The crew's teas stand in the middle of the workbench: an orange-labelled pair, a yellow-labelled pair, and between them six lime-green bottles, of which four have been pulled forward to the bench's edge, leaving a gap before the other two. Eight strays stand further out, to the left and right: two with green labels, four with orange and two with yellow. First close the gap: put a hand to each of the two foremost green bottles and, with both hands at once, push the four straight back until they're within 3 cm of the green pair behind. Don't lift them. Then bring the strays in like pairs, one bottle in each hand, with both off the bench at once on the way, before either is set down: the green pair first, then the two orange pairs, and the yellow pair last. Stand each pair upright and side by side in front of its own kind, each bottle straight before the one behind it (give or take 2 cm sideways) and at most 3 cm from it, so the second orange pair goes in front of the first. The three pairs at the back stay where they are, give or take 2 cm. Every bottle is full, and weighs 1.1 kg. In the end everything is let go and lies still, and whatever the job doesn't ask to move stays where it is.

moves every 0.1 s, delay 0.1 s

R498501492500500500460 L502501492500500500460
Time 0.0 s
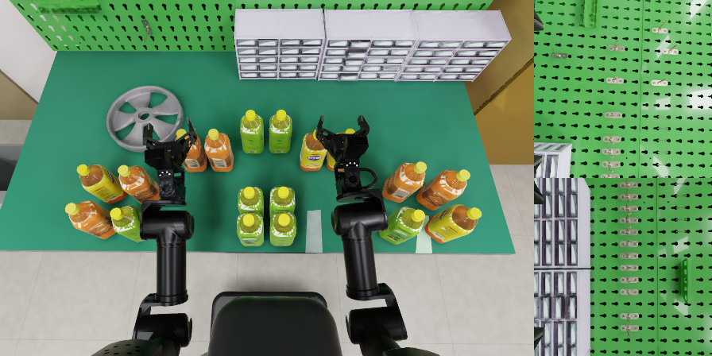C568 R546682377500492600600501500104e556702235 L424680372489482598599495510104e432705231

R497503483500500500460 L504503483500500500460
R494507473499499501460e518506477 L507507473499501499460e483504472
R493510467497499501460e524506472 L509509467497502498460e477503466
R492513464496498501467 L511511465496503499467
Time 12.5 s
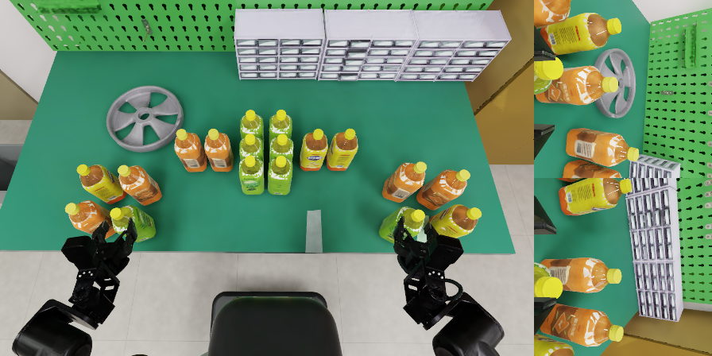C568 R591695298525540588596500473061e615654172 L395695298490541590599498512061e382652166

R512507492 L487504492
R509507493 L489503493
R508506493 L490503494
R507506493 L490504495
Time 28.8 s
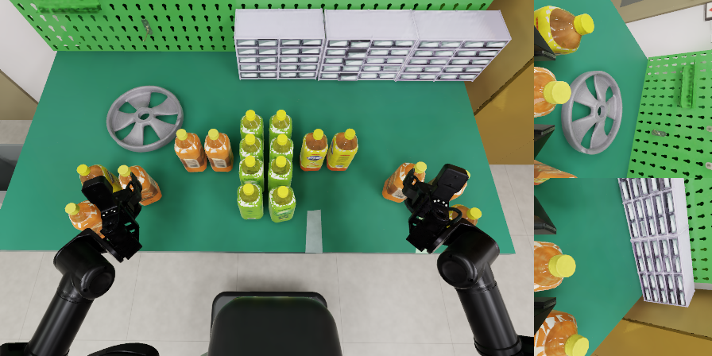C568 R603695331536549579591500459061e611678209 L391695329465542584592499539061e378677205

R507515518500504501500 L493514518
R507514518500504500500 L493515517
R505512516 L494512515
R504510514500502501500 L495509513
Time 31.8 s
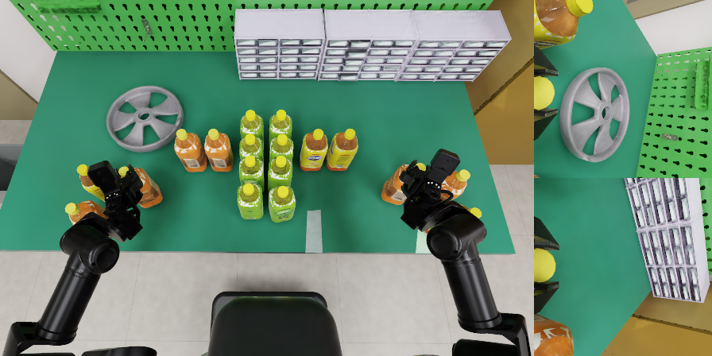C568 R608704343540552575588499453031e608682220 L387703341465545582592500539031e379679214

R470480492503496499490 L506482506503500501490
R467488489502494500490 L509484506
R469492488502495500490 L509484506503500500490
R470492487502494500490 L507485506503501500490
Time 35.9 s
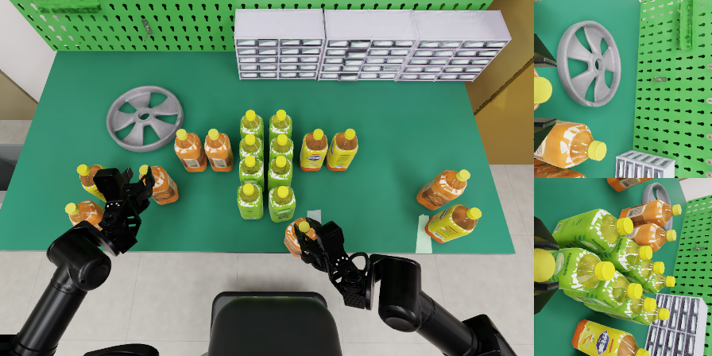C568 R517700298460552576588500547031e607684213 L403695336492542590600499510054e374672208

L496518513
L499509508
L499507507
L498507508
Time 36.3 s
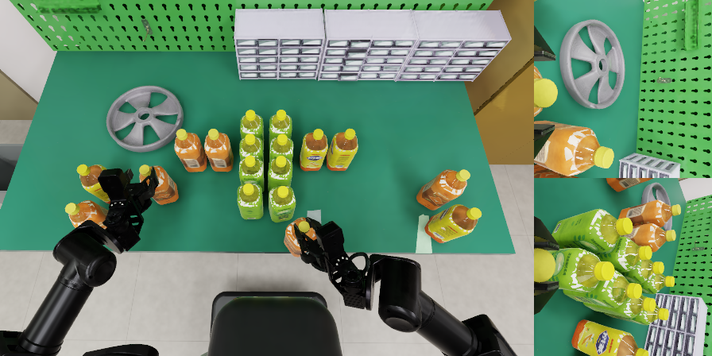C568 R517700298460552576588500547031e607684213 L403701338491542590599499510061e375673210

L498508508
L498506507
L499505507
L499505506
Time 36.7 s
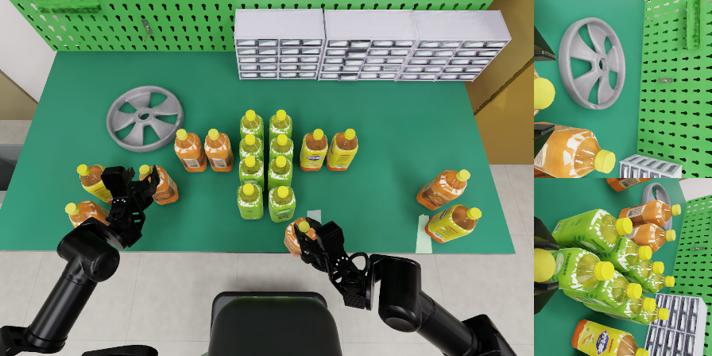C568 R517700298460552576588500547031e607684213 L402703341491542590599499510061e376674212

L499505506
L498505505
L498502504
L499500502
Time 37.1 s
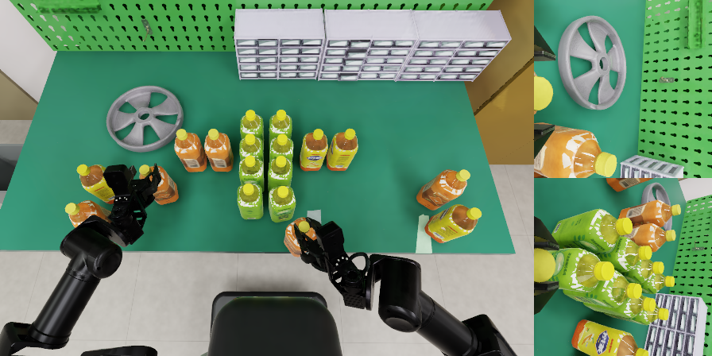C568 R517700298460552576588500547031e607684213 L402705343491542590599499510061e377675213

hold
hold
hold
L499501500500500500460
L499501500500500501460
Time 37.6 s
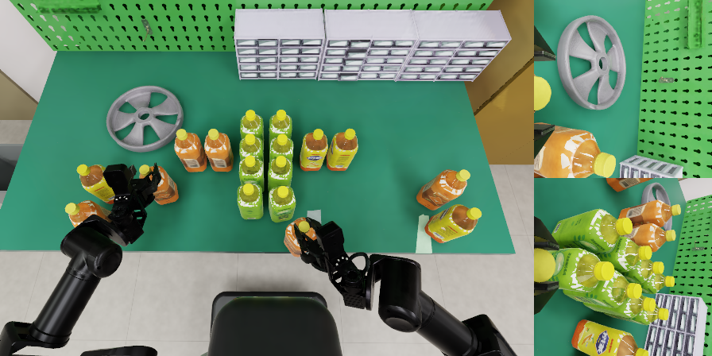C568 R517700298460552576588500547031e607684213 L402705343491542590599499510056e377676213

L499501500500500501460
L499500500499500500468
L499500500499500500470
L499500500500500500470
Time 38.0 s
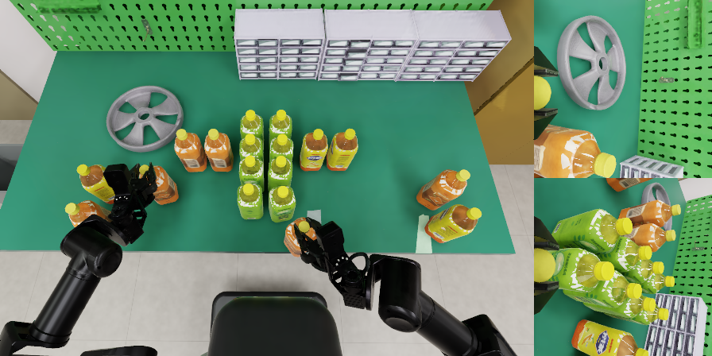C568 R517700298460552576588500547031e607684213 L402705343491542590599499510031e377676214

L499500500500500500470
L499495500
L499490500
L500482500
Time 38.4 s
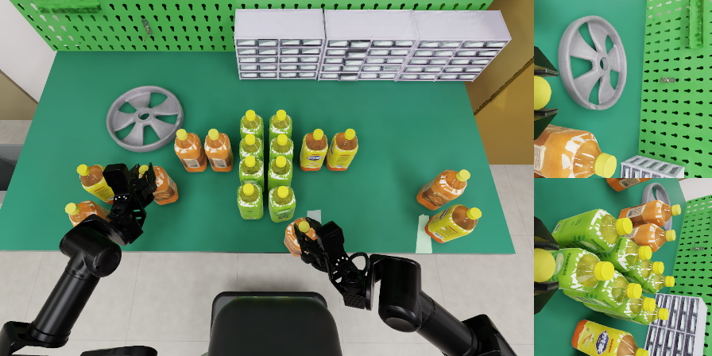C568 R517700298460552576588500547031e607684213 L402705343491543590599499510031e376675214

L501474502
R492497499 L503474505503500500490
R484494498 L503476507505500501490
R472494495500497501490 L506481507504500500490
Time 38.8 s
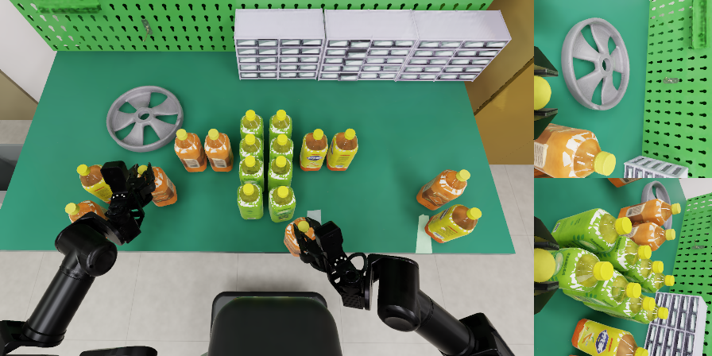C568 R515699298461552576589500546031e605686215 L402702342491545589599499510031e375674214

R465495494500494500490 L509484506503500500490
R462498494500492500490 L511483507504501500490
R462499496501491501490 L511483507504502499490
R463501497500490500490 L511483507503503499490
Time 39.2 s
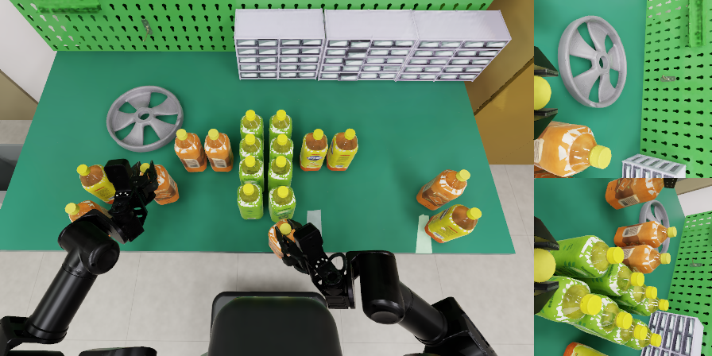C568 R502697296455551573585500552031e595692223 L405701343491545589599500510031e376674216

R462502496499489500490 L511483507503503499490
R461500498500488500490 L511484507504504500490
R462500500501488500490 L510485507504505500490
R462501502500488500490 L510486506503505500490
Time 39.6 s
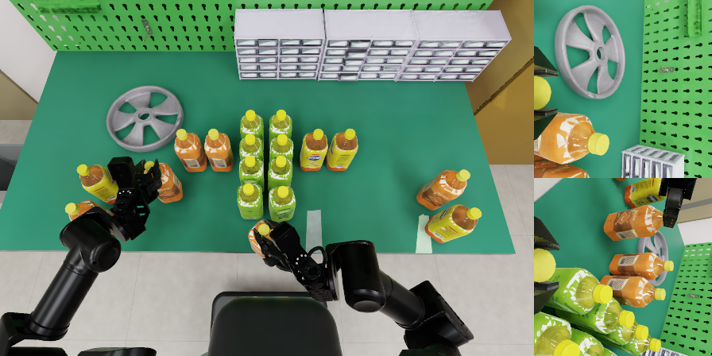C568 R488697295444551566576500565031e587695232 L409700344496545589600499505031e376674218

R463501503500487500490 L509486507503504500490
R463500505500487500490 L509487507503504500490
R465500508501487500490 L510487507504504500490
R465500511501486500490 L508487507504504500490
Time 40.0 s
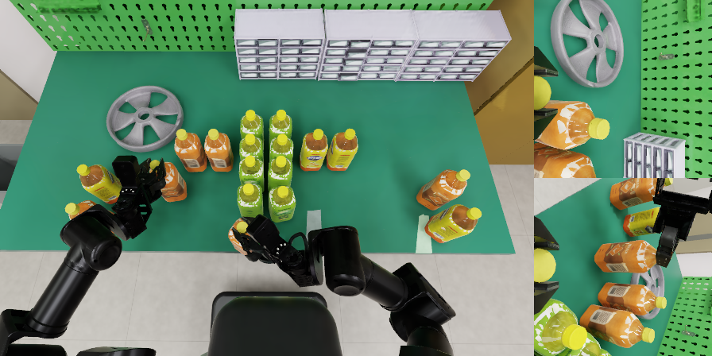C568 R473697297433551555564500577031e580693242 L413700345501545589600499499031e375673219

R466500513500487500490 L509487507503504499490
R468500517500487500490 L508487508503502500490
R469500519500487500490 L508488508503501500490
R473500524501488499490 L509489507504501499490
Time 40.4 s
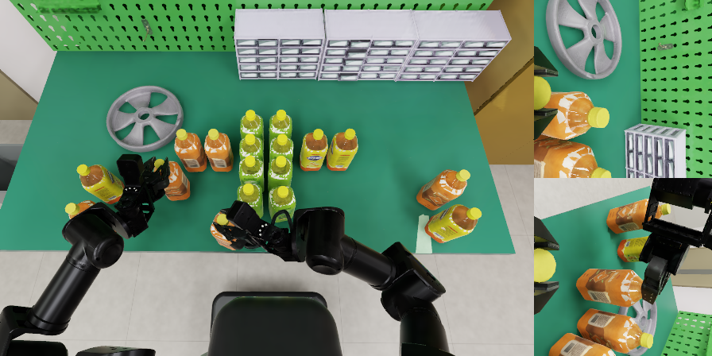C568 R460698302424550541547501588031e574688254 L416700346505545589600500495031e376673221

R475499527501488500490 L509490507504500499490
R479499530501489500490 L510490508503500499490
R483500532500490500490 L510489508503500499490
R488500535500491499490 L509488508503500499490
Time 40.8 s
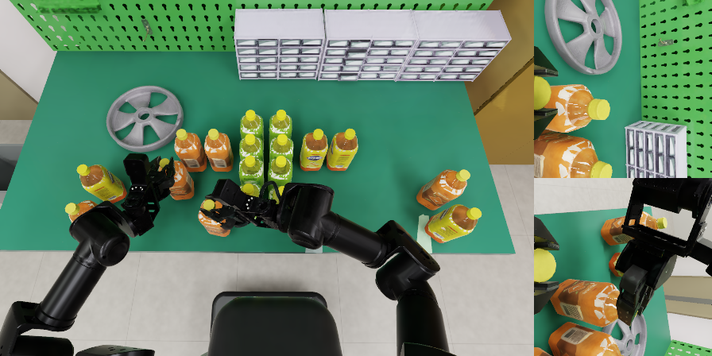C568 R450698312418550527532501595031e570680265 L419701347505545589600499494031e377675222

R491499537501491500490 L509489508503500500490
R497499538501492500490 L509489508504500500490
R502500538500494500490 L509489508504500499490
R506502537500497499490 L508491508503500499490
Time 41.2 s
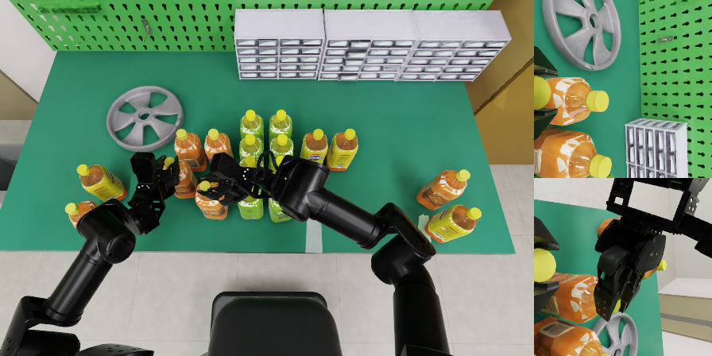C568 R448698326414549516519500598031e565671272 L422702348505545589600500494031e379677225

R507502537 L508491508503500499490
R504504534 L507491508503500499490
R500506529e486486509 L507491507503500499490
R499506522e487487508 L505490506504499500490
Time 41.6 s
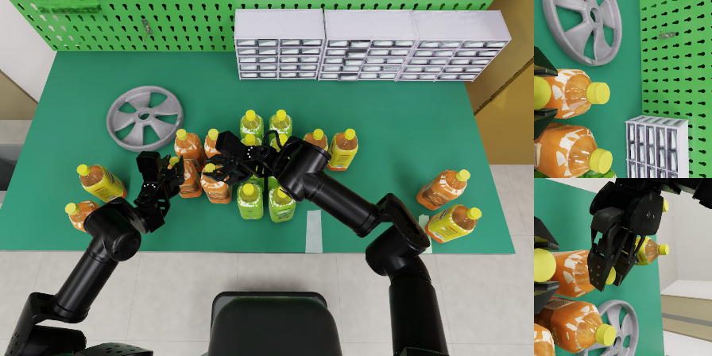C568 R449699340415550515517500598031e561666276 L425704349506545589600499494031e381679226

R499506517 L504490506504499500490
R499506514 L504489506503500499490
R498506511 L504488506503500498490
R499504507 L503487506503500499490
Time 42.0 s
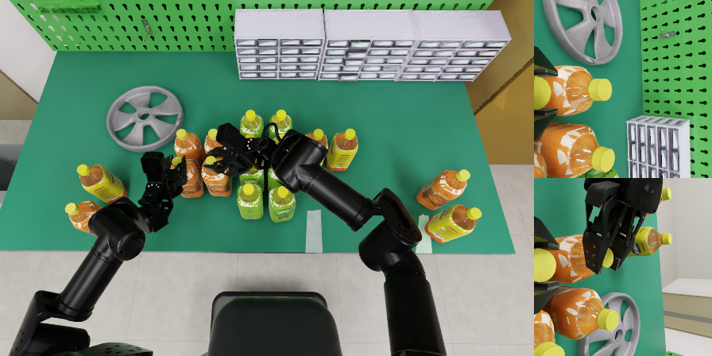C568 R449702346415550515517500598031e556663277 L426705350505545589600500494031e382680227

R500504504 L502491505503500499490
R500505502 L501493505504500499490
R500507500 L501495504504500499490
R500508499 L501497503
